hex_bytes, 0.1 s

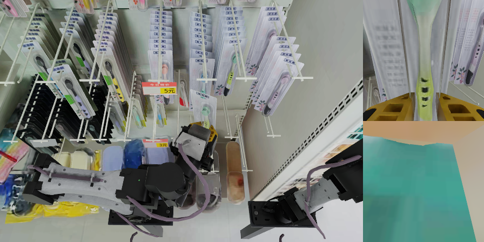R 595 582 412, 2 56 83, 100 2 -4, 94. L 48 547 290, 44 -3 90, 90 -4 -44, 17. Camera 1371, -2 87 49, 100 2 0

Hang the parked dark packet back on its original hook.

8008008008008008000008068937FA7927F880CFFF
